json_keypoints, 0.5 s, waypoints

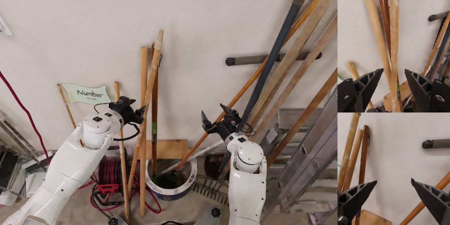R 590 -229 876, 96 25 -10, 26 -96 5, 88. L 622 80 909, 77 -49 -42, -57 -82 -9, 56. Camera 67 7 1551, 62 -6 -78, -9 -100 0
{"right": {"points": [474.5, -259.6, 888.5, 576.0, -177.4, 873.1, 603.8, -281.1, 878.9]}, "left": {"points": [530.5, 138.5, 959.5, 600.8, 49.1, 905.5, 644.0, 111.3, 912.4]}}

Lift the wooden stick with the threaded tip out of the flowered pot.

{"left": {"points": [582.4, 103.4, 932.3, 654.5, 17.0, 878.8, 693.2, 71.7, 884.8]}}
